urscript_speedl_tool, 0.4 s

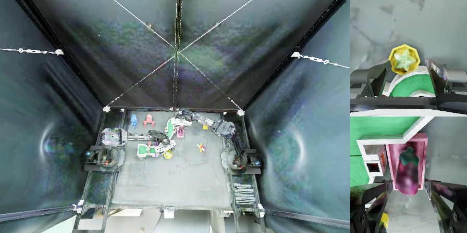R 72 1165 452, 0 96 -26, 100 -1 -3, 42. L -35 1167 274, 7 97 -22, -91 -3 -41, 63. Camera 1226, 2 90 45, 100 -2 0

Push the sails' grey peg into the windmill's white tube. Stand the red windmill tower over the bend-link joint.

speedl(in_tool([-0.028, 0.035, -0.052, 0.06, -0.10, -0.35]), a=5) # right
rq_move(83) # right
speedl(in_tool([-0.116, 0.012, -0.059, 0.04, -0.10, 0.18]), a=5) # left
rq_move(4) # left
